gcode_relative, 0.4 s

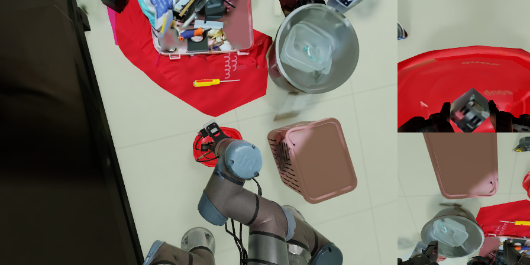R 371 -283 413, 49 -4 -87, 3 100 -3, 87. L 426 50 37, 0 0 -100, 17 98 0, 55. Camera 521 153 654, -6 -7 -100, -20 -98 8

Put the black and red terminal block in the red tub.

T2 G91 G1 X0.2 Y0.1 Z21.3 A0.0 B-0.1 C-0.1 S66.2
